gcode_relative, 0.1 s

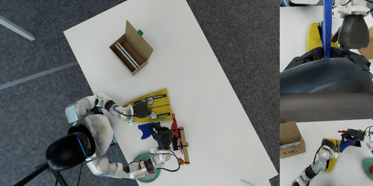R 296 -92 158, -45 65 -61, 41 76 51, 6, tips -21 74 119, -20 96 119, -53 48 55. L 286 14 68, -1 -1 -100, 85 -53 -1, 32, tips 25 60 122, 29 109 118, 58 47 55. Camera 298 64 1049, 2 4 -100, 92 -40 0

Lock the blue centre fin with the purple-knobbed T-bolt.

T1 G91 G1 X-0.4 Y0.0 Z-0.2 A0.0 B0.0 C0.0 S0.0
T2 G91 G1 X0.0 Y0.0 Z0.0 A0.0 B0.0 C0.0 S38.3
